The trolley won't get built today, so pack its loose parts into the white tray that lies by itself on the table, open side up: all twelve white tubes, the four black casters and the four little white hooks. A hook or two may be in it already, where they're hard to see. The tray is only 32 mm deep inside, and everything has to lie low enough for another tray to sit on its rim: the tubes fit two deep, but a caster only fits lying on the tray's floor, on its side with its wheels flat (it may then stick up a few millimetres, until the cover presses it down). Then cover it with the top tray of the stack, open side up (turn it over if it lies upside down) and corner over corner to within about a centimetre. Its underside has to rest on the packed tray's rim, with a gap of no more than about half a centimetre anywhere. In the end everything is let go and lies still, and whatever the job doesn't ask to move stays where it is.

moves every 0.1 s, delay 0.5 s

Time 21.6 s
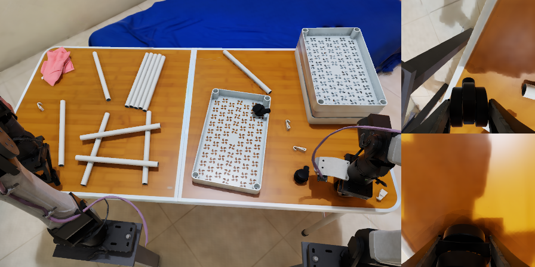C560 R588680309501600500533500594038 L387666319513596474470529591031

R500487499 L473494537531515504500
R500474499 L472493538531515504500
R495460502 L474493536529514504500
R490452506 L475494534527513504500
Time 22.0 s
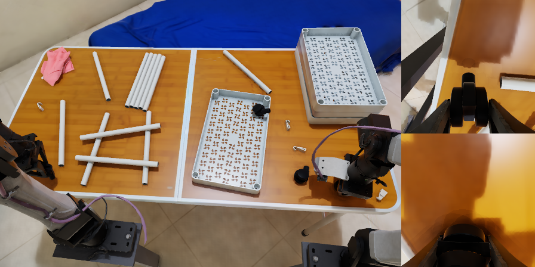C560 R588680309501600500533500594037 L382666324516599494481509598031

R486452504 L478496531524512503500
R475467502499500500500 L479496529523511503500
R467480503 L479494529522510504500
R460488506498500500500 L479493529523510504500
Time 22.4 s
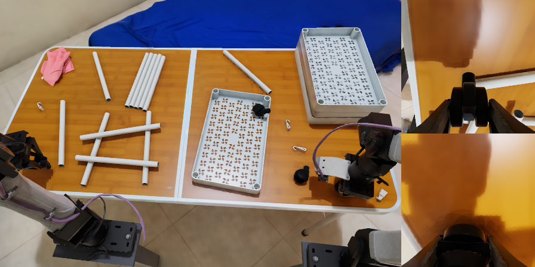C560 R588676309500600498533502594037 L377666331517597516492485599031

R471492507 L482493525519508504500
R471493512501504500500 L481493524519507504500
R468493514502504500500 L481493524519508504500
R460492517502502500500 L479492525521508504500
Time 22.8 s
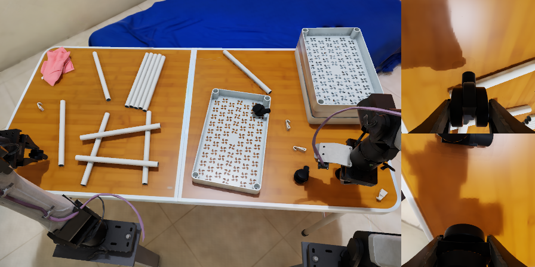C560 R580665313501600500528500596036 L373666336520593531500469595031

R469493515503503500500 L481493522518507504500
R470493515503504501500 L482492522519507504500
R467493516503503501500 L482491523520508504500
R459493519503502501500 L480491525522508504500
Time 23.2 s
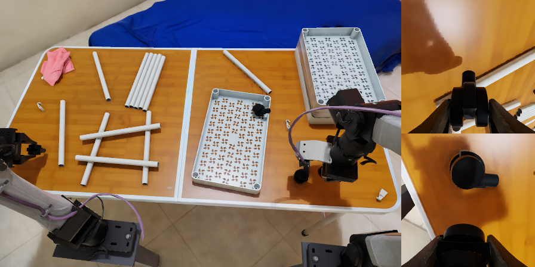C560 R570664315501600497527503596036 L371666341523588541506457590031

R467493515503501501500 L482492522519507504500
R468494515503502501500 L482491522519507504500
R466493516502502501500 L482490522520508504500
R458493519 L480490523522508504500
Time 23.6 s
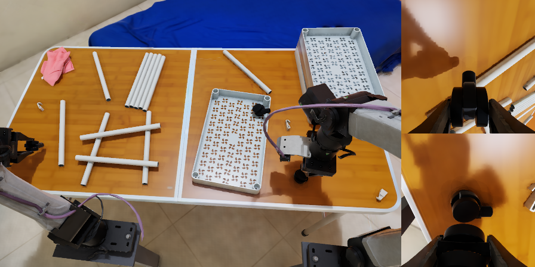C560 R561663318501600497526503597036 L368666344526583549510448585031

R467493514 L484491519519507504500
R470493512502502501500 L486493518518506503500
R472493511 L486494518518506504500
R469494512502501501500 L485496518517506503500
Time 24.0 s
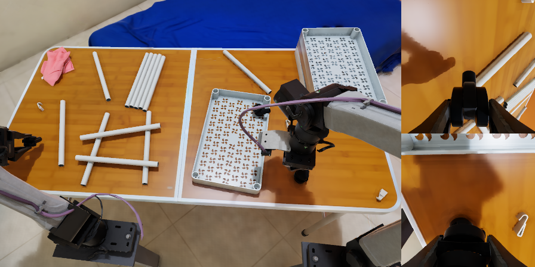C560 R550663322502600497524502597036 L365666348530577557514437577031

R471495511 L486496516516505503500
R478494508502501500500 L487494514515504504500
R482494508 L489496512513503504500
R485494507 L490499510512502504500
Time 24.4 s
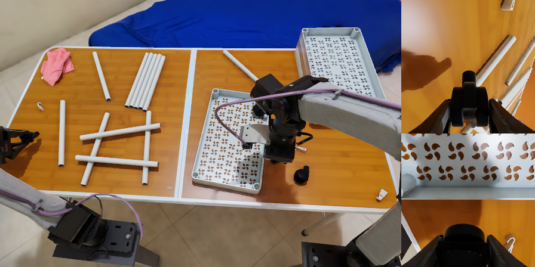C560 R538662327502600498523502597036 L361667352534569565519428567031

R488495506502500500500 L490501510510501504500
R489495506 L490502509510501503500
R489495506 L491502508509501503500
R488495506 L492503508509501503500
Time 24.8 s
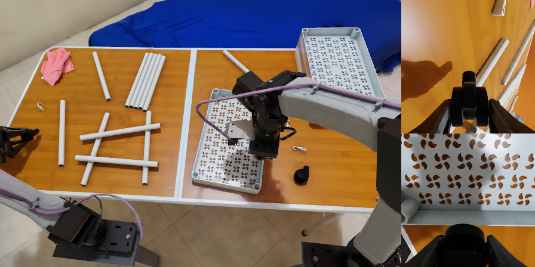C560 R531662330501600498523502597036 L360668354536564568520424561031

R488495506 L491501508509501503500
R491495505 L491498508509501503500
R494495504 L492497507508500503500
R497495504 L492495507508500503500
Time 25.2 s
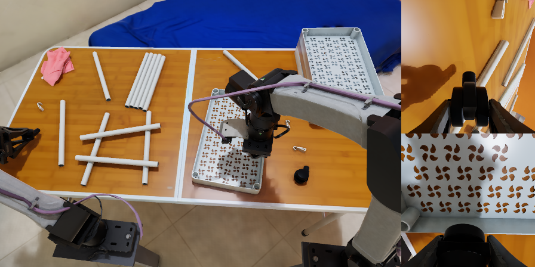C560 R528662331502600498522502597036 L359670355537562569521422559031

R497495504 L492494507508500503500
R496495504 L493494506508500503500
R496495504 L493494506507500503500
R497496504 L494495505506500502500
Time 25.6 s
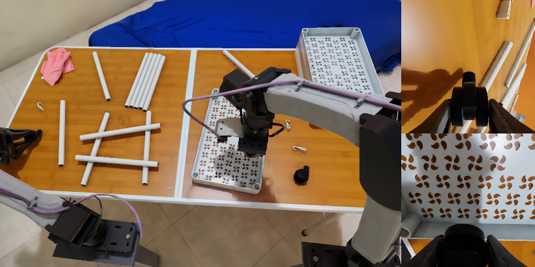C560 R526662332502600498522502598036 L359672355538561570522421558031

R499498503 L496497504504500502500
R500499502 L498498502
R500499502
R500499502
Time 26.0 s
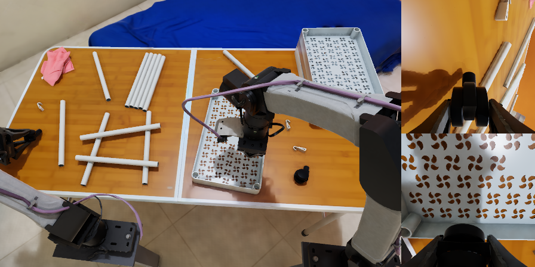C560 R525661332501600498522502597036 L358672356537560571522420555031

hold
hold
hold
R496500487 L511491498499504499500
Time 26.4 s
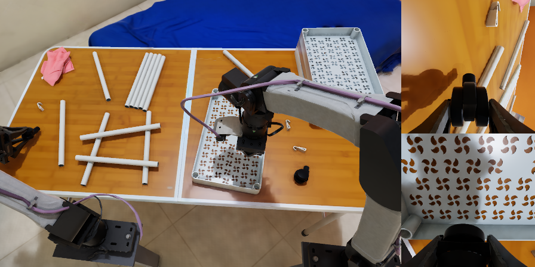C560 R525661332501600499523501597036 L357671357536557574524418552032

R493500474 L521481497499508499500
R492509468 L534476497500513500500
R495516469 L541471497500515501500
R496521476501503503500 L547468499501517502500
R497517485501503503500 L539475498500513501500
R496516493502503504500 L542484495499512500500
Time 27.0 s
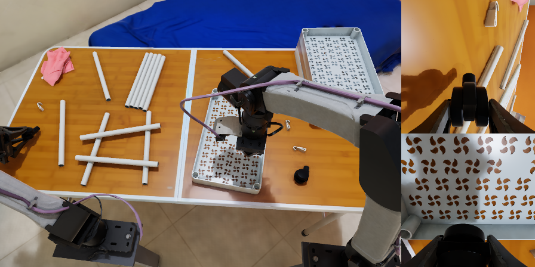C560 R523662330502600499522500598036 L359671356538557573524418552032

R495517500503502504500 L546491494499512499500
R497523500502502503500 L552492493499514500500
R499521499 L543491496499512501500
R500521498 L541490496500512502500
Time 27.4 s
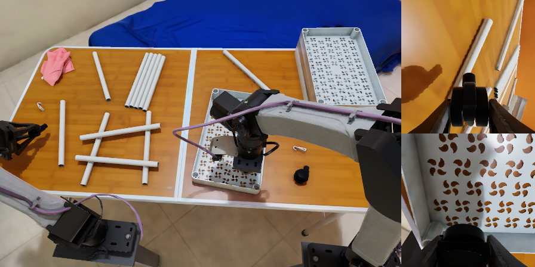C560 R523668320505600497521502598036 L369664356547557567532418547032

R501521497 L542491495499513502500
R501521497 L548492494499514501500
R502518497 L541493494499512501500
R502513496 L541494493498512501500
